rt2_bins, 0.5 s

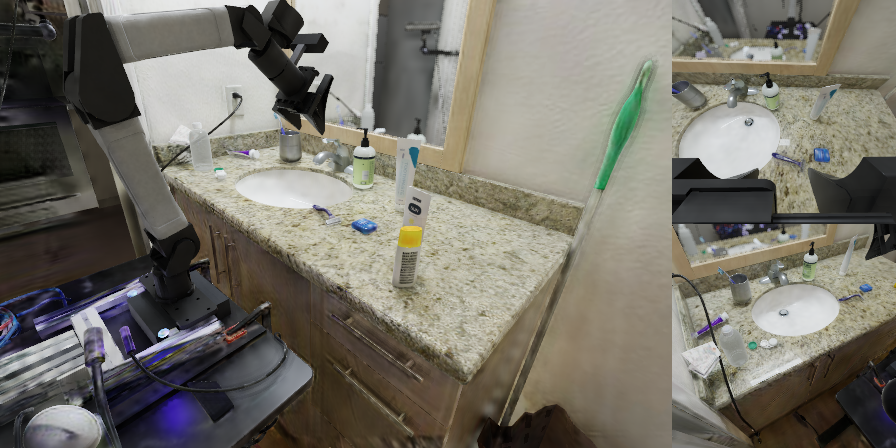R 354 -3 227, 76 0 -65, 0 -100 0, 74. Camera -175 -576 374, 66 60 -45, 68 -73 2

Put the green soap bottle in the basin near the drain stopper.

0 176 137 115 130 98 136 0
